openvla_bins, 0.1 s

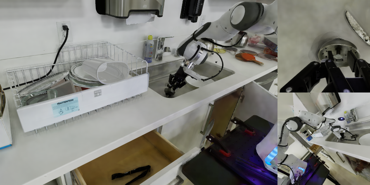R 224 -23 1238, -50 82 26, -83 -37 -41, 31. Camera 499, 7 -86 -50

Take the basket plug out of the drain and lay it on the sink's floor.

134 115 123 128 128 128 90
